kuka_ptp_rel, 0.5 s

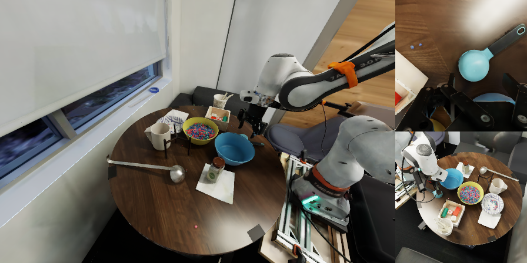R joints 13 -25 -15 -160 -9 137 -62, 362 -3 62, 0 -1 -100, -92 39 0, 77. Camera 312 572 468, 38 -66 -65, -81 -57 12

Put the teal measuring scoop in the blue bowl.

PTP_REL {A1 -1.06, A2 2.21, A3 0.75, A4 -0.58, A5 0.88, A6 2.74, A7 8.43}
GRIP(77.8)
